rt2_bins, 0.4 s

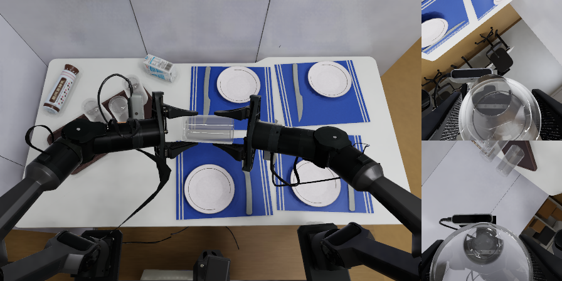R 243 -27 297, 32 91 -27, -77 8 -63, 63. L 244 38 301, 25 -90 -36, 79 -3 62, 59. Camera -1 1 863, 36 -1 -93, -2 -100 0

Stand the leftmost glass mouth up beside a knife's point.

0 128 128 128 128 127 129 200 128 128 127 129 128 128 18
